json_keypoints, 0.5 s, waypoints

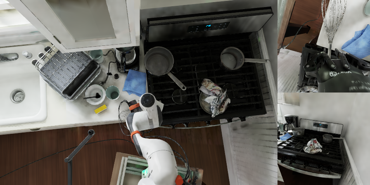R 434 148 64, 2 -4 -100, 82 58 0, 44. Camera 292 181 1350, 17 3 -98, 19 -98 0
{"arm": {"points": [431.0, 152.5, 184.3, 407.4, 129.5, 64.5, 459.9, 166.5, 64.3]}}

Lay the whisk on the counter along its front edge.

{"arm": {"points": [427.3, 156.2, 162.1, 421.2, 143.7, 42.3, 441.2, 157.2, 42.3]}}
